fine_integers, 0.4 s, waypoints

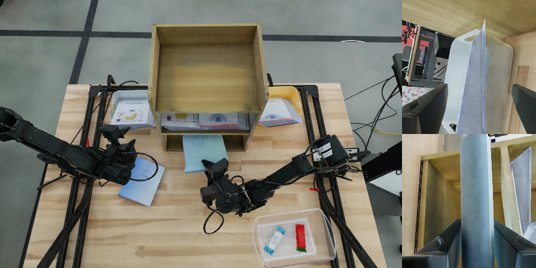R -9 3 124, 77 61 -18, 25 -3 97, 23. L 101 273 128, 84 -39 -39, -48 -17 -86, 55. Camera -304 10 1029, 41 1 -91, 0 -100 -1
-942,304,12397,10954,18135,16503,2319,10098,27328,12791,-15791,16951,-14245,5460

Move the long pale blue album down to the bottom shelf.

3163,-224,10590,11421,17907,15790,0,10117,27328,12816,-15784,16943,-14253,5472
